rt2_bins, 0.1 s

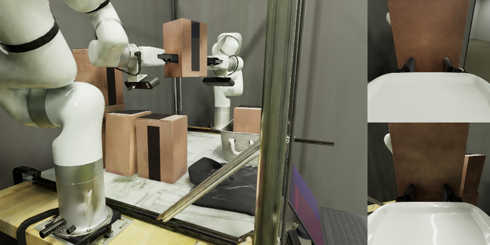R -27 -73 408, 35 94 0, 94 -35 0, 51. L 28 71 408, -36 -93 0, -93 36 0, 51. Camera -413 853 330, 44 -88 -19, -90 -44 0

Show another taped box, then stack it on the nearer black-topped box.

0 128 128 128 120 109 128 111 128 128 128 120 108 128 113
